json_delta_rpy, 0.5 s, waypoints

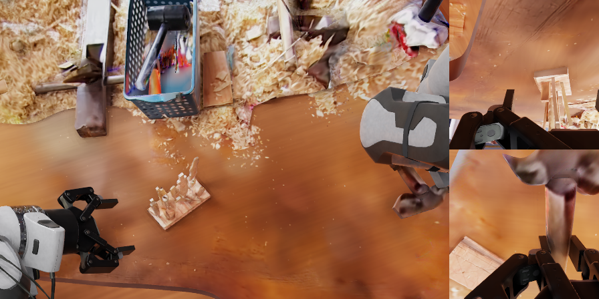R 400 -382 97, 0 0 -100, -32 95 0, 29. L 348 132 63, 19 -68 -71, 96 28 0, 89. Camera 66 -15 958, 42 -5 -91, -12 -99 0

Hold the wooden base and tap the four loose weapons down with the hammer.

{"right": {"position": {"x": 0.7, "y": 6.7, "z": 9.9}, "rotation": {"roll": 0.1, "pitch": 0.0, "yaw": 0.0}, "grip": 0.00}, "left": {"position": {"x": 2.0, "y": -4.5, "z": -2.3}, "rotation": {"roll": 0.0, "pitch": 0.1, "yaw": 0.9}}}
